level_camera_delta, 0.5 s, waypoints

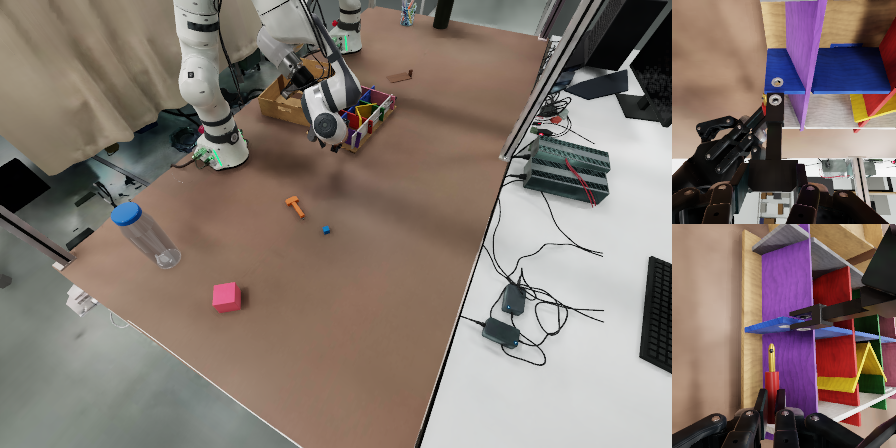R 12 784 992, 15 68 71, 39 -71 59, 11. L -44 689 1057, 68 58 -45, 55 0 84, 44. Camera 858, -2 81 59, 100 2 0

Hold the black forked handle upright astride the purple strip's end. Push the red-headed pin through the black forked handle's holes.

R500500500500500500489 L499501502501499501460
